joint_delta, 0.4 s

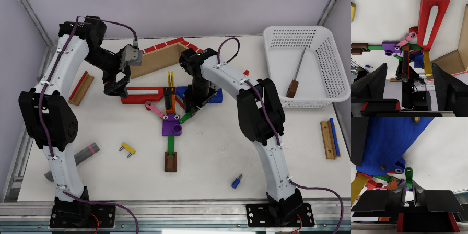R joints 31 130 110 -70 -1 78, 352 -43 40, 0 2 -100, -73 -68 -1, 18. L joints -9 116 114 -81 39 80, 385 167 173, 0 -64 -77, 100 -1 0, 87. Camera -177 -14 929, 50 3 -87, 0 -100 -3

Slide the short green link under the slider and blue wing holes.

R503503482512511503482 L500500500500500500501
